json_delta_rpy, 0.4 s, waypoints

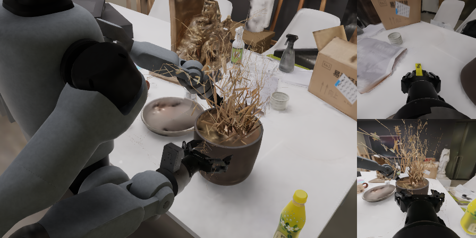R 311 -222 212, 96 14 -22, 15 -99 0, 102. L 664 -26 22, 45 -44 -77, -70 -71 -1, 27. Camera -234 -636 806, 55 59 -59, 73 -68 0

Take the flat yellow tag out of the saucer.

{"left": {"position": {"x": -1.4, "y": 0.2, "z": -9.5}, "rotation": {"roll": 0.0, "pitch": 0.0, "yaw": -0.1}, "grip": 0.18}}
